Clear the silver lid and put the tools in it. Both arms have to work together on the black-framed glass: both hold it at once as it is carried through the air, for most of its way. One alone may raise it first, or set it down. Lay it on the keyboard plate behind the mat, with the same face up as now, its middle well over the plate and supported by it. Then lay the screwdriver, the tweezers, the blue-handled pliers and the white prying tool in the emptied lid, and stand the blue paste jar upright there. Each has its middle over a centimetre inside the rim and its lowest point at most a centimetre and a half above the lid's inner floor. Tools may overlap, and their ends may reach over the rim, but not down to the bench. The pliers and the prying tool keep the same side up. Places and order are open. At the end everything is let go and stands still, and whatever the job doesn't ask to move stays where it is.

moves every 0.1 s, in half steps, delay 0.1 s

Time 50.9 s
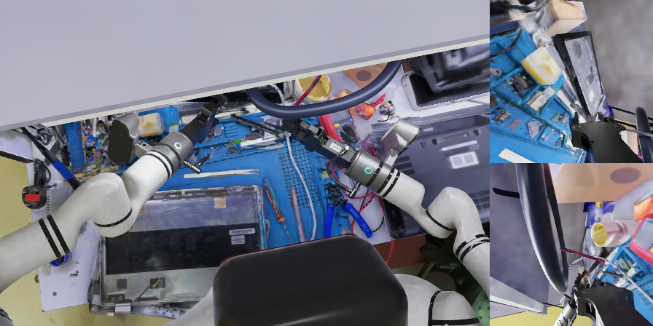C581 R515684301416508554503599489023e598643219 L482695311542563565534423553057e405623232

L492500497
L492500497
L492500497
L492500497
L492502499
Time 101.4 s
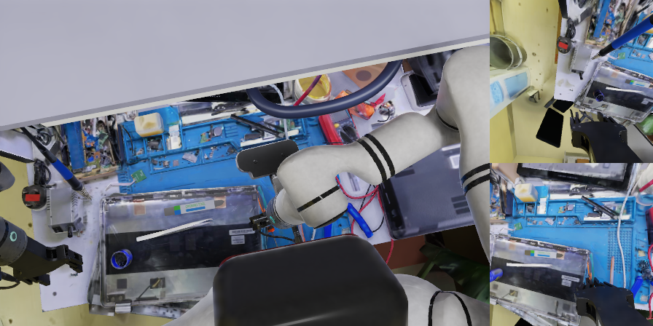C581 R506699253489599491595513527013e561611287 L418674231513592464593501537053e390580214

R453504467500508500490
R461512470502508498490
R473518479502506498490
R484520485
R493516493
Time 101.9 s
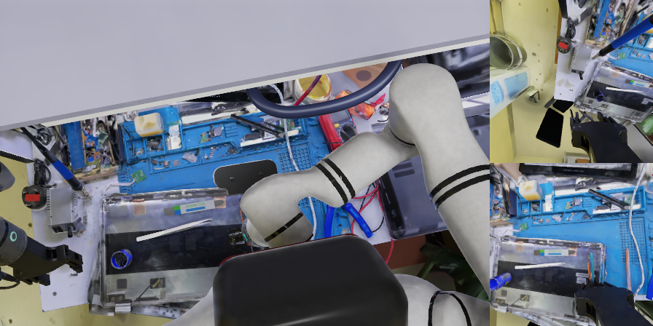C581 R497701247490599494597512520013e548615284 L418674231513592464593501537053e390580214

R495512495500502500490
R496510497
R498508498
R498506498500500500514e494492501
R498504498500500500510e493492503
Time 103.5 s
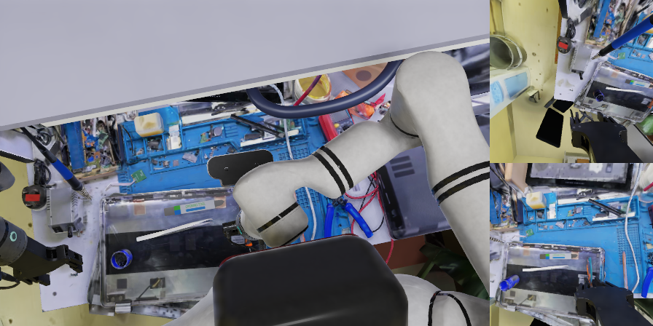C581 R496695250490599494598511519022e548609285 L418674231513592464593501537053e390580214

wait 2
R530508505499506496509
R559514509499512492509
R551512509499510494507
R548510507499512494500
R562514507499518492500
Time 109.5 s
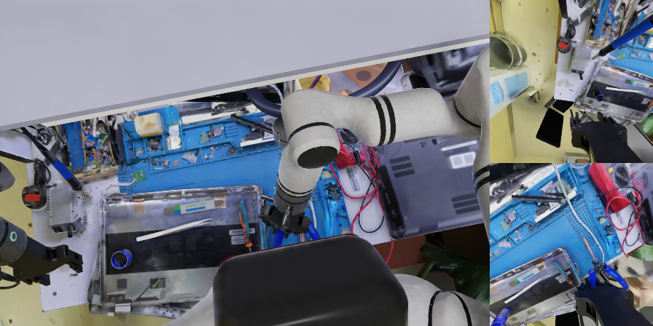C581 R512690248497593463595491469017e566610288 L418674231513592464593501537053e390580214

R438500484500516498490
R436500484500514500490
R434506484504514501490
R432512485508518499490
R444510486508512499490
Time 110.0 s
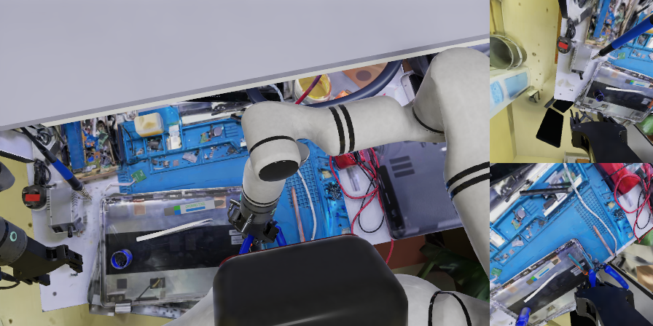C581 R497690245493594466589490455017e553611286 L418674231513592464593501537053e390580214

R445518488510512500490
R439528487514516499490
R456520486510508500490
R462524487510506500490
R456538494517514497490
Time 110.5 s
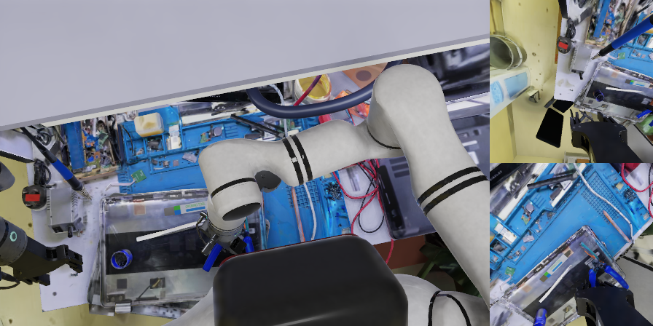C581 R484695243491597476582494443017e540612282 L418674231513592464593501537053e390580214

R463534489514508499490
R477528490508502499490
R489522496504502501490e479488492
R492516497502502500490e484482497
R494508501
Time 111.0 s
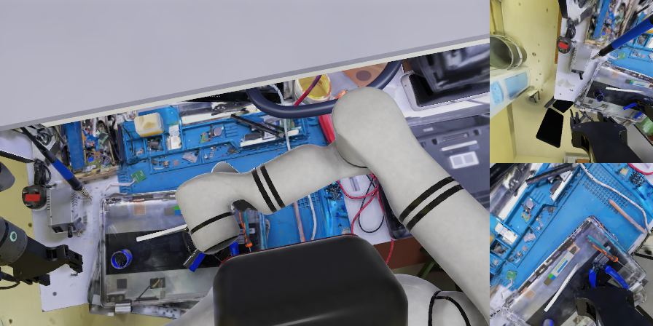C581 R478703241491598485578498437017e531612277 L418674231513592464593501537053e390580214

R496508501
R498506498502500500514
R500502500502500500509e496490501
R500500500500498500507e498490502
hold
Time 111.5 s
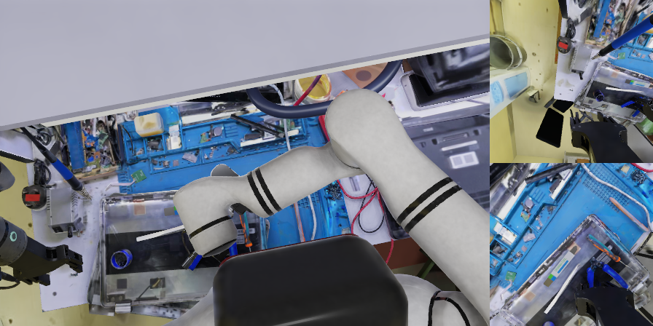C581 R477704241491599486578498437025e530610276 L418674231513592464593501537053e390580214

hold
hold
R498468502
R498436500
R499456504
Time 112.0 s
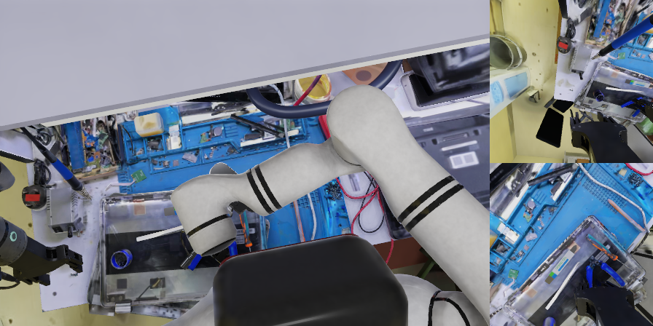C581 R477699241491599485578498437025e530608277 L418674231513592464593501537053e390580214

R503488505
hold
hold
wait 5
R514490511
R531478522
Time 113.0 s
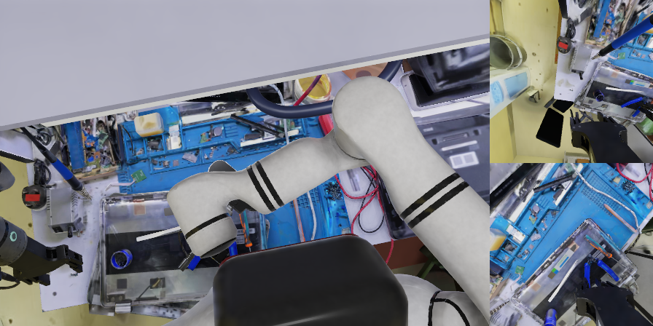C581 R477695241491599486578498438025e530605279 L418674231513592464593501537053e390580214

R544476535501502496500
R552478538501502494500
R556480539501500494500
R558482539
R536488525
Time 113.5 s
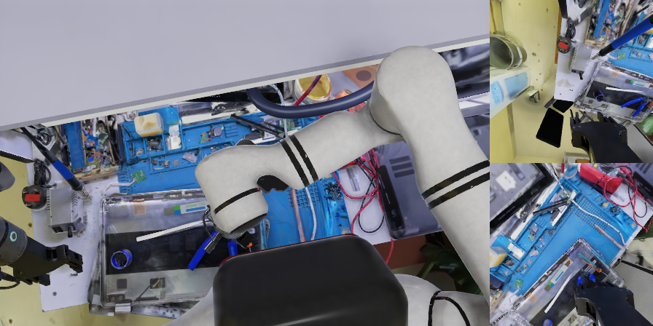C581 R490690249495599487578496438025e540601285 L418674231513592464593501537053e390580214

R540490526501502496500
R551486530501500494500
R538490525
R534492523
R539490521498500498500
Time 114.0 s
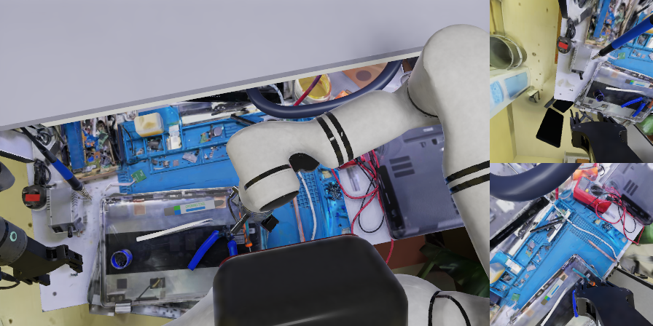C581 R501687256498599487578494438025e549598289 L418674231513592464593501537053e390580214

R540490524
R522494512
R517496509500500498500
R517496509
R519494510
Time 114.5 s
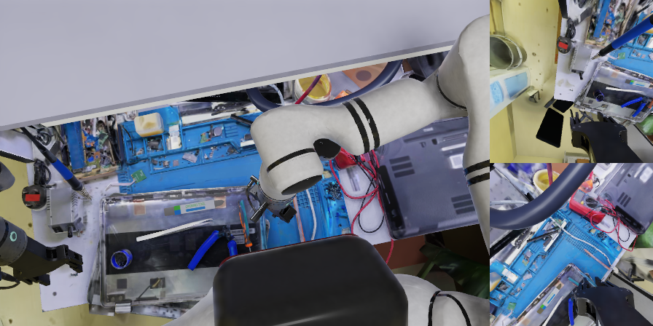C581 R508686260500599487578492438025e556597290 L418674231513592464593501537053e390580214

R517496509
R513496508500500498500
R511496506
R511496506
R511496506
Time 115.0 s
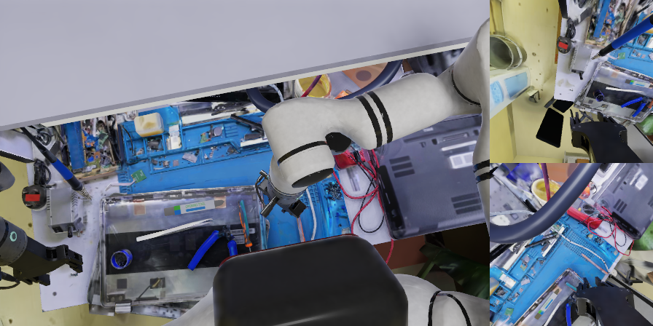C581 R512685262501599488578491438025e559595291 L418674231513592464593501537053e390580214

R508498503
hold
hold
hold
hold
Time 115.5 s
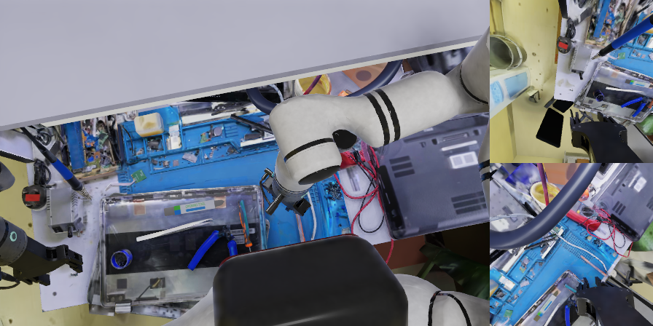C581 R514685262501599488578491438025e561595291 L418674231513592464593501537053e390580214

hold
hold
hold
hold
hold
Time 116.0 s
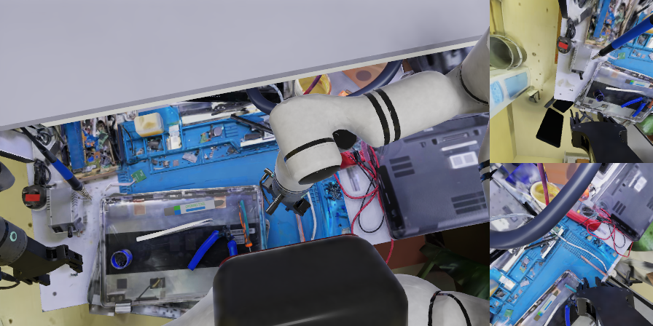C581 R514684262501599488578491438025e561595291 L418674231513592464593501537053e390580214

hold
hold
hold
hold
hold
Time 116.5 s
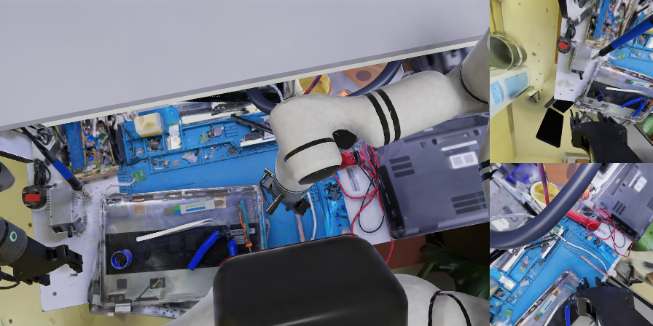C581 R514684262501599488578491438025e561595291 L418674231513592464593501537053e390580214

done
